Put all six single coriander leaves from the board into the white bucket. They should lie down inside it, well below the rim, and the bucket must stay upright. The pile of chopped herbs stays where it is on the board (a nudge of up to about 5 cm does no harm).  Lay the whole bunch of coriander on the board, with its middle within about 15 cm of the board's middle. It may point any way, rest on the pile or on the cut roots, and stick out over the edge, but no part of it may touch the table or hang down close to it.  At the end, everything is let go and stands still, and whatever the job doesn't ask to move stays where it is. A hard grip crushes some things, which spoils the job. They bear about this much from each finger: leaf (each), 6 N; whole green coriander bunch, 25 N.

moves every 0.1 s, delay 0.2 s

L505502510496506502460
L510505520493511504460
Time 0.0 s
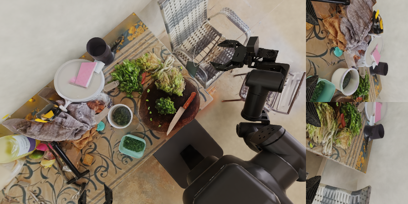C586 R569685326425556534543502590095e616678228 L425687165475557578595500531093e520655088

L518508535488519506460
L523511543485523507460
L527511549484526508467
L528512549483527508477
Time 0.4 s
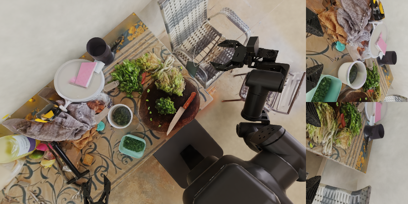C586 R569685326425556534543502590095e616678228 L430690177486567573599510509050e509651085

L528512550482528509488
L526511550483528509500
L526510549483527509500
L526508548486525507500
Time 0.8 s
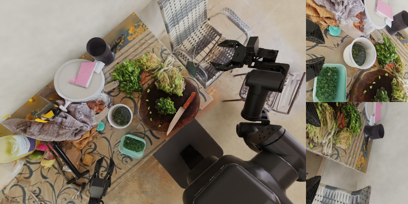C586 R569685326425556534543502590095e616678228 L441695196503583556593519468028e479640088

L512504528490517506500
L499504513492509506500
L503504517493509505500
L505500518495509504500e490526530
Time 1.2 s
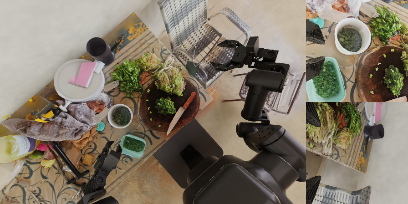C586 R569685326425556534543502590095e616678228 L448699209508591540580518443028e453628103

L511501530493514505500e488536546
L512502528493513504500
L518504538490518506500
L518507546486523509500
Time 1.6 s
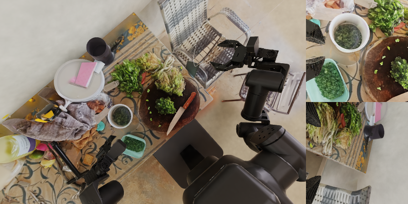C586 R569685326425556534543502590095e616678228 L452701216509595529568515428028e447636120

L522508548486524508500
L516506543487521508500
L511504532490516506500
L508503523493511504500
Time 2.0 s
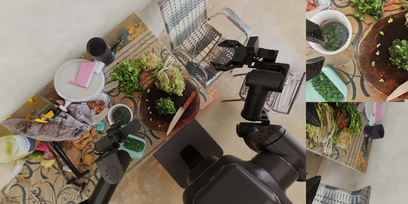C586 R569685326425556534543502590095e616678228 L460704234503600505538503408028e444640148

L502501511497505503500e497488521
L500500504e496489508
L497498501
hold
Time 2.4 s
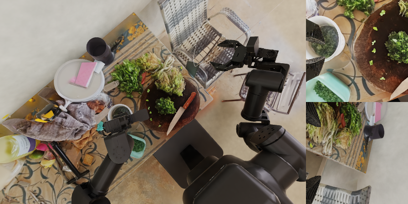C586 R569685326425556534543502590095e616678228 L462705238500600500532500405028e444639158

hold
hold
L512498497500500500495
L524496494500499500495
L542497490
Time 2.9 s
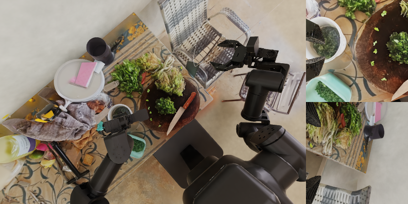C586 R569685326425556534543502590095e616678228 L462704238499600500533501405027e443638160

L553498487e502494521
L561500485499501499500e504491530
L559498485
L559508485500501500500
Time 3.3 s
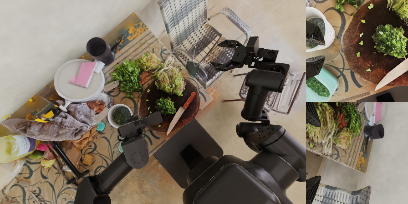C586 R569685326425556534543502590095e616678228 L482704233500600500535500406023e446639167

L557517485500500500500
L543535486e528539510
L532552487498498500500
L519552488497497500500
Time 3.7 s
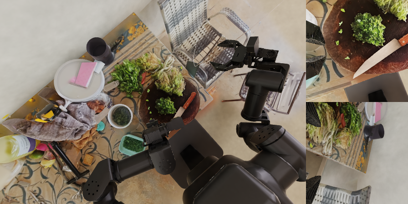C586 R569685326425556534543502590095e616678228 L503710230500600503534503406023e453644177

L511546491497498500500
L504533496
L503523497
L501511499
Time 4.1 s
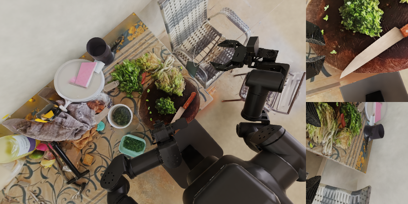C586 R569685326425556534543502590095e616678228 L508728227499600500536501407023e461657174

L500504498e499499499
Le497497501
hold
hold
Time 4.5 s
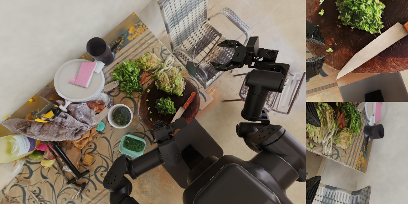C586 R569685326425556534543502590095e616678228 L508730227500600500537500407023e462659172

hold
L500510500
L501520501
L500522498
L500517498
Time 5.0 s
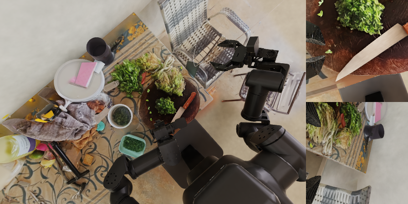C586 R569685326425556534543502590095e616678228 L508734227499600501536501407023e463660171

L500513498500500499495
L500512498500500500495
L499507498499499500495
L500503499499500500495
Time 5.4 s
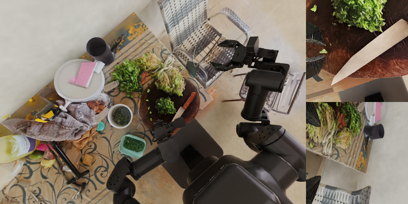C586 R569685326425556534543502590095e616678228 L508739227500600501536501407020e465663168

L500501500500500500495
L500501500500500500495
L500501500500500500495
L500501500500500500495
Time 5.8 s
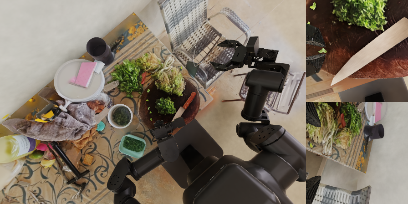C586 R569685326425556534543502590095e616678228 L508740227500600500536500407014e466664167

L500501500500500500495
hold
L500499500
L500497500
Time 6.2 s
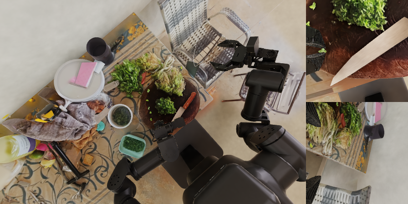C586 R569685326425556534543502590095e616678228 L508740227500600500536500407009e466664167

L498491500
L497485501
L494481503
L492480503
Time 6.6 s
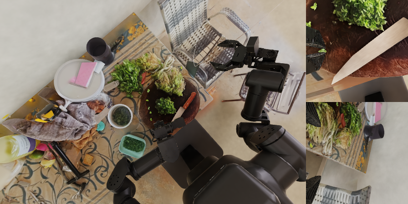C586 R569685326425556534543502590095e616678228 L507737227500600500536500407009e464662168

L494487503
L497495501
hold
hold
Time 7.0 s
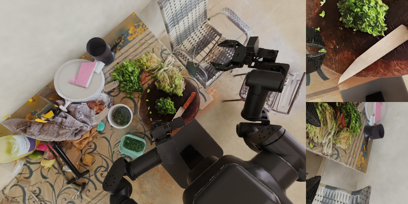C586 R569685326425556534543502590095e616678228 L505732228500600500536500407009e461659170

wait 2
L497488501500501500500
L493476502500502500500
L474472509501504500500
L457474512501505500500
L443483516501504501500e472475478
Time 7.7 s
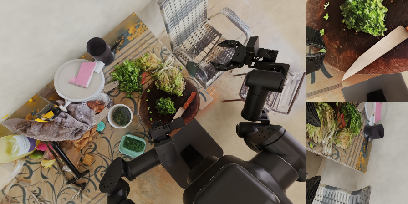C586 R569685326425556534543502590095e616678228 L499724228501600499531499405009e456654168

L439491517501504501500e476475479
L435495518501503501500
L435497517501503501500
L435499516501503501500
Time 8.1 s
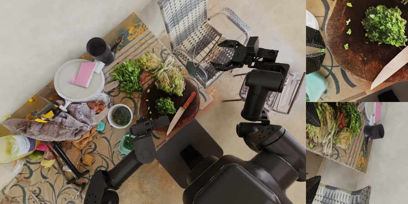C586 R569685326425556534543502590095e616678228 L476721234501600499524499403009e448646160

L435499516501503501500
L438507515501503501500
L442516514501503501500
L459527508500503500500
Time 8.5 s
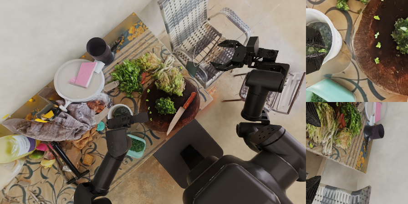C586 R569685326425556534543502590095e616678228 L454722240500600500518500402009e445641157

L475532505499503500500
L490528501
L497523499499501500500
L500512500500501500516
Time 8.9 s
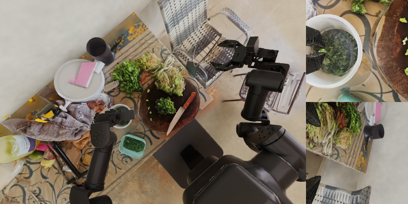C586 R569685326425556534543502590095e616678228 L442734242500600500514500401009e445641160

L501504499500501499516
L501501500500500500513
L500500500500500500505
hold
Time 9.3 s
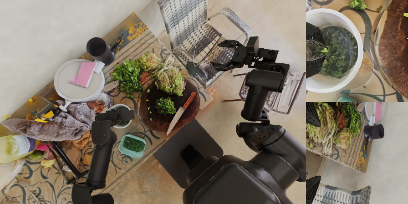C586 R569685326425556534543502590095e616678228 L442736242500600500513500401023e446642161

hold
hold
hold
L502489501500501500500
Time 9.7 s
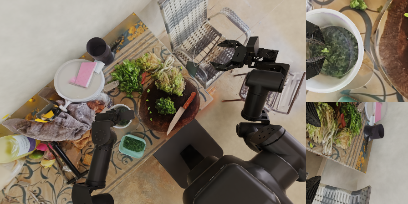C586 R569685326425556534543502590095e616678228 L443735242500600500512500401024e445642161

L504477503500503500500
L517469513501505500500
L530468521501506500500
L545479529501507500500
L550490532501506501500
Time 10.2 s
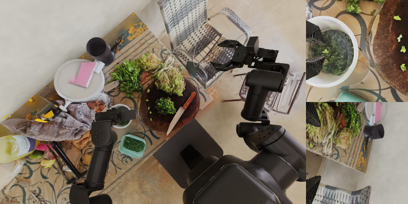C586 R569685326425556534543502590095e616678228 L451725247500600499506499400024e447641165

L554497531500506500500e520513533
L553499531500506500500e523513534
L551505529500505499500
L549509527500505500500
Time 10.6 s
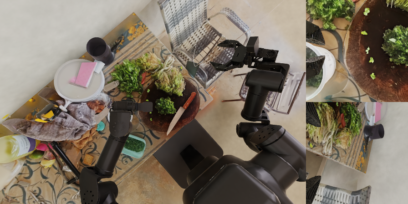C586 R569685326425556534543502590095e616678228 L470723259500600500498500400024e452643176

L537518520500505500500
L527525515500505500500
L511525506499503501500
L505520502499503500500
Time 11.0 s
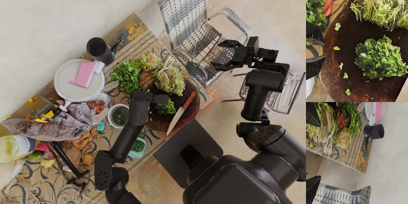C586 R569685326425556534543502590095e616678228 L487730268500600501490501400024e461647187

L500511500
L499504499
hold
hold
